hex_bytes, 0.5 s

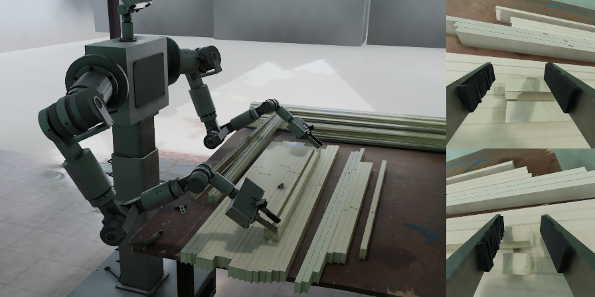R 172 801 1456, 79 60 -12, -32 24 -92, 39. L 462 801 2249, 72 58 -38, -36 -16 -92, 56. Camera 909, 0 34 94, 100 0 0

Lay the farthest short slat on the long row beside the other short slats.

AD8772AEA7E981396E689AEA72CB3E7F789E7E3116
